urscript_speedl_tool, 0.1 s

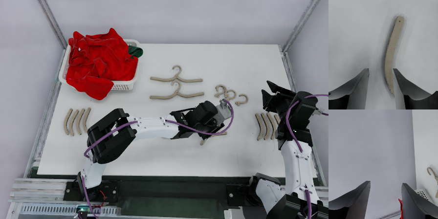R 371 720 486, 11 36 93, -24 91 -33, 40. L 180 885 400, 67 66 34, 44 2 -90, 32. Camera 947, -1 87 48, 100 1 0

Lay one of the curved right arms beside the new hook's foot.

speedl(in_tool([0.000, 0.000, 0.000, 0.00, 0.00, 0.00]), a=5) # right
rq_move(144) # right
speedl(in_tool([-0.023, 0.000, 0.026, 0.00, 0.00, 0.00]), a=5) # left
rq_move(162) # left
